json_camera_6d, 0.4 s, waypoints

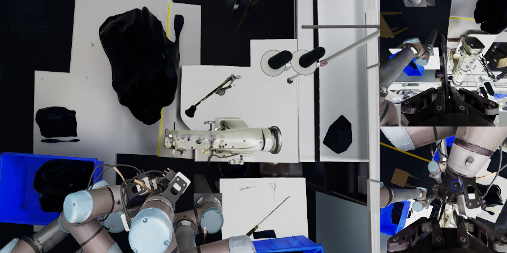R -80 207 738, -2 4 100, -33 -94 3, 43. L -91 220 848, 69 3 73, 0 -100 4, 11. Camera 1485, 2 -4 -100
{"right": {"position": [-0.080, 0.207, 0.738], "rotation": [-0.943, 0.332, -0.035, -0.333, -0.942, 0.030], "gripper": 0.043}, "left": {"position": [-0.091, 0.220, 0.848], "rotation": [-0.727, 0.027, 0.686, 0.001, -0.999, 0.041], "gripper": 0.011}}

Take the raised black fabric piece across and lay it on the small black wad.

{"right": {"position": [-0.080, 0.206, 0.734], "rotation": [-0.943, 0.331, -0.035, -0.332, -0.943, 0.029], "gripper": 0.044}, "left": {"position": [-0.091, 0.220, 0.848], "rotation": [-0.727, 0.027, 0.687, 0.001, -0.999, 0.041], "gripper": 0.000}}
